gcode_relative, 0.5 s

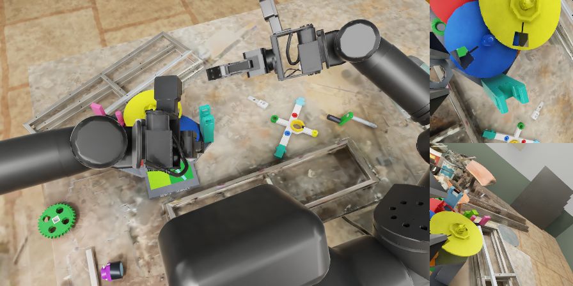R 492 -138 336, 34 87 -34, 55 -48 -69, 44. L 375 -29 245, 34 -32 -88, -40 -90 17, 35. Camera 12 44 877, 48 -18 -86, -35 -94 0

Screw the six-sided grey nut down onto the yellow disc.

T1 G91 G1 X21.5 Y2.1 Z-19.3 A7.2 B6.5 C-1.9 S28.7
T2 G91 G1 X41.2 Y19.3 Z29.8 A0.2 B1.6 C9.1 S0.0
